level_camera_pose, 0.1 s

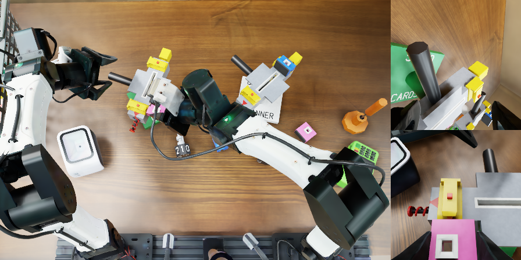R -100 755 297, -77 57 29, 34 -1 94, 40. L -226 742 394, 56 68 47, 30 -70 65, 62. Camera 906, -1 95 30, 100 1 0
R475689324423557529534499594040 L443685348556568547530430565062

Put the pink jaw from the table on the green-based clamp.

R475689324423557530535499594029 L440691347557567548528430566062
